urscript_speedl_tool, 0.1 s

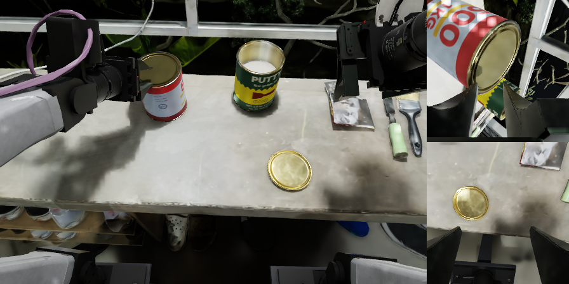R 244 347 294, -3 87 49, 100 -1 8, 81. L -148 425 405, 11 63 77, 8 -78 62, 30. Camera 586, -1 87 50, 100 1 0

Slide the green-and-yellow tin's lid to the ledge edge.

speedl(in_tool([-0.109, -0.096, 0.194, 0.13, 0.02, -0.18]), a=5) # right
rq_move(31) # right
speedl(in_tool([0.040, -0.039, -0.178, 0.00, 0.00, 0.00]), a=5) # left
rq_move(90) # left
